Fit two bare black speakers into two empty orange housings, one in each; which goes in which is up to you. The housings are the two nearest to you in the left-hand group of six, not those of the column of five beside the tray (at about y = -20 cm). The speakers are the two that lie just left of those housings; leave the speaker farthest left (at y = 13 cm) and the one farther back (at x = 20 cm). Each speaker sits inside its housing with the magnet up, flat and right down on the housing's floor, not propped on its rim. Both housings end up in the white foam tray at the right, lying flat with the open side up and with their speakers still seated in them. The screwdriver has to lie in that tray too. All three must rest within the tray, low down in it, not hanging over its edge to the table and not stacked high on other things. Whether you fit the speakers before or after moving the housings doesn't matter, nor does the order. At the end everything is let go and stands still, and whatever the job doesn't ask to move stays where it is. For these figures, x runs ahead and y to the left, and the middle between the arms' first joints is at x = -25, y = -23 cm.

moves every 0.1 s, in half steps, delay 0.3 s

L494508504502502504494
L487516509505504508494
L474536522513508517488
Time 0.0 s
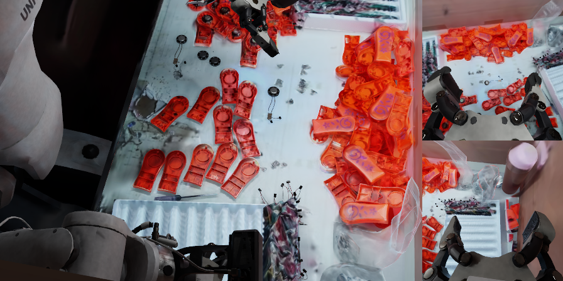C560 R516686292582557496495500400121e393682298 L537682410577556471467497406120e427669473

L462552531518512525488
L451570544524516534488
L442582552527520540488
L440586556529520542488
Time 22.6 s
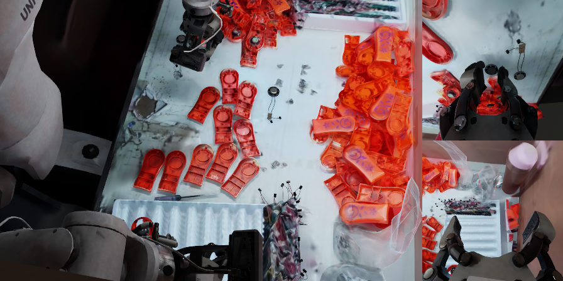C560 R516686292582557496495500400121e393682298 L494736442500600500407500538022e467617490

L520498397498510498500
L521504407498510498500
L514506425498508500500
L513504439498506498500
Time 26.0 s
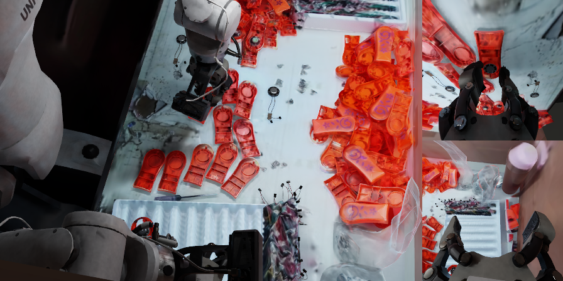C560 R516686292582557496495500400121e393682298 L498736412500600499411500545026e481625473

L476494446
L475496452
L483498465e503518484
L491498481e498514496
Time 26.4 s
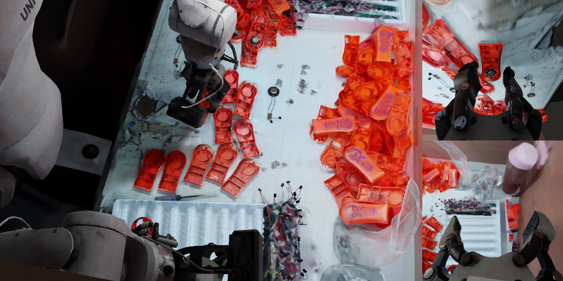C560 R516686292582557496495500400121e393682298 L496734406500600500411500545042e482626470

L495498492
hold
hold
hold
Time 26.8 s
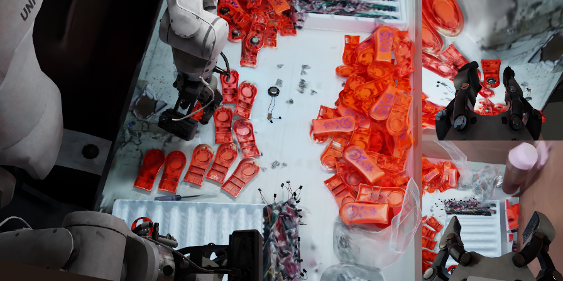C560 R516686292582557496495500400121e393682298 L493734400500600500411500546042e483628466

L500504496498498500500
L502510496
L502514498
L502514498
L500510500
L500510502
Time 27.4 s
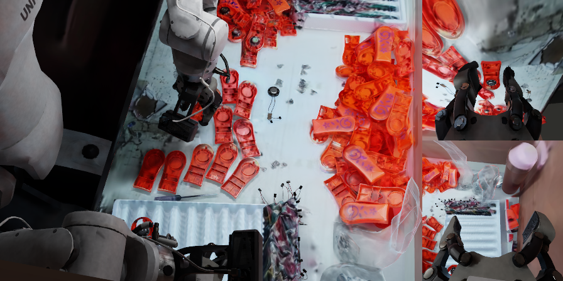C560 R516686292582557496495500400121e393682298 L493735400500600499411500545042e483629466

L500512502
L500508502502498500494
L500504500502498500494
L500502500500500500488
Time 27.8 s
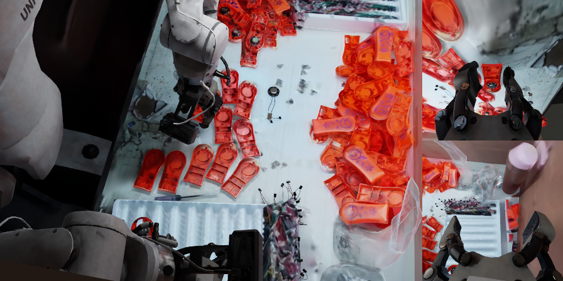C560 R516686292582557496495500400121e393682298 L493737399500600499411501545042e483630465

L500500500500500500488
L500500502500500500488
L500500502500500500494
L500500502500500500494
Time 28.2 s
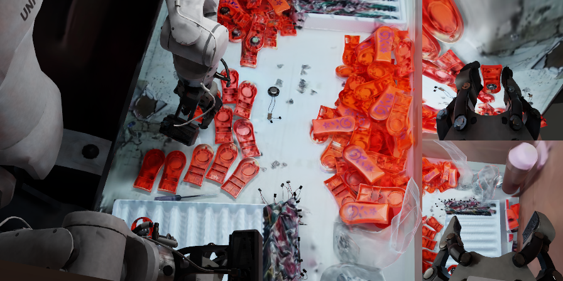C560 R516686292582557496495500400121e393682298 L493738399500600499410500545037e483631465

L500500500500500500494
L500500500500500500504
hold
hold
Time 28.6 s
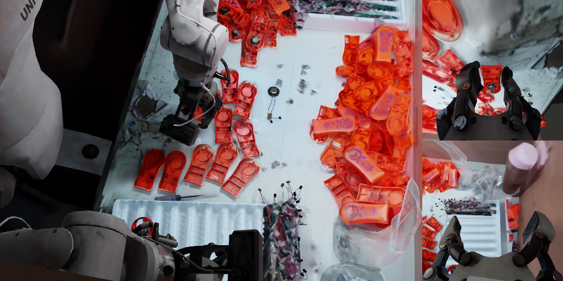C560 R516686292582557496495500400121e393682298 L493738399500600499410500544037e483630465

L500490500
L500478500
L502448494
L505426486
L503438438498494498500
L496460397498486498500
L489478375496484498500e525532410
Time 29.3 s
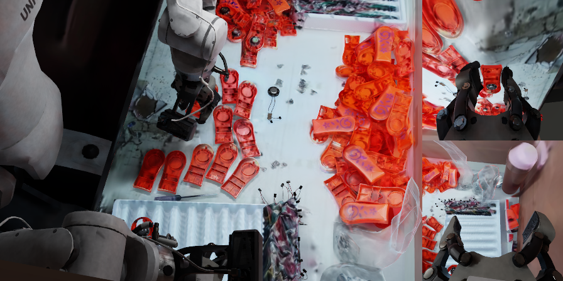C560 R516686292582557496495500400121e393682298 L492731399499600500410499544037e484629465

L491492375496480498500e515536403
L483500374498478502500
L485498375498480502500
L487498375498478500500
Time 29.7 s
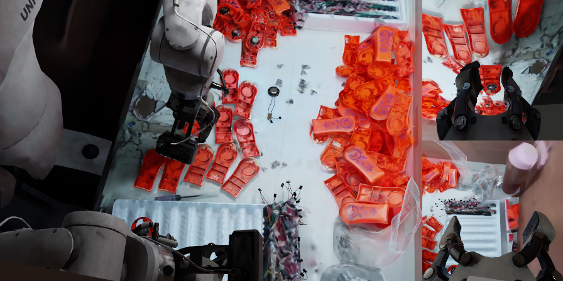C560 R516686292582557496495500400121e393682298 L491724380500600499406501534037e488630453

L487498375498478500500
L483498374498478500500
L485498377498478500500e471500382
L485500385498484502500e464494387
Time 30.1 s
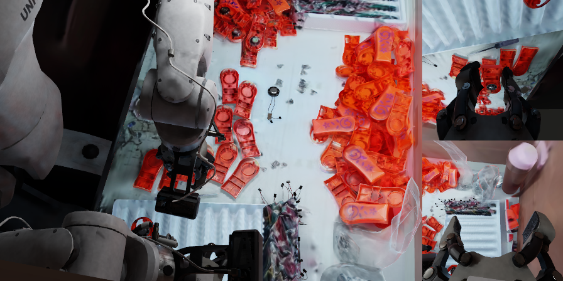C560 R516686292582557496495500400121e393682298 L488724354500600498402501518037e488635430

L496500395500490498500
L498518426500494498500
L494534447
L499534480
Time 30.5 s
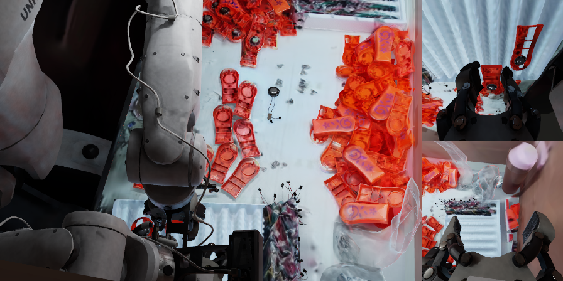C560 R516686292582557496495500400121e393682298 L484724330500600497400500505037e482637408

L498526494
L502518502
L498512500
L500508500
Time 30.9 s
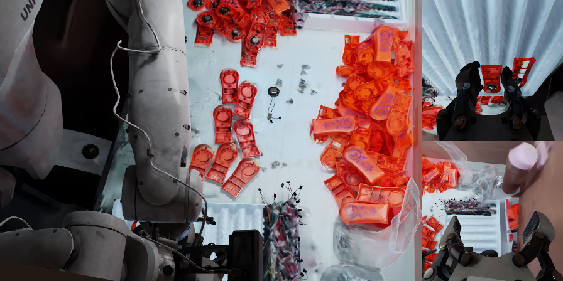C560 R516686292582557496495500400121e393682298 L484729320500600496400501504037e474638396

L500506500
hold
hold
hold
